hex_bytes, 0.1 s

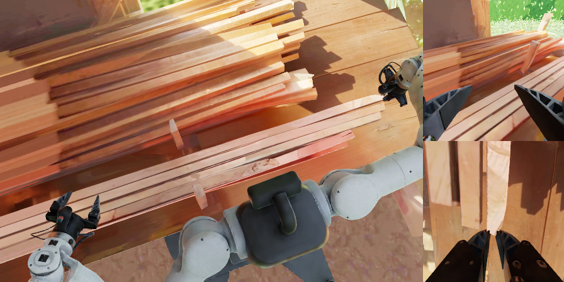R 659 1402 543, -7 100 -3, -33 1 94, 8. L -392 1205 135, 14 58 80, 98 1 -18, 80. Camera 1514, 0 97 25, 100 0 0

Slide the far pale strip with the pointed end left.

86280280B7FF80B7F9E5A800800800800800800000
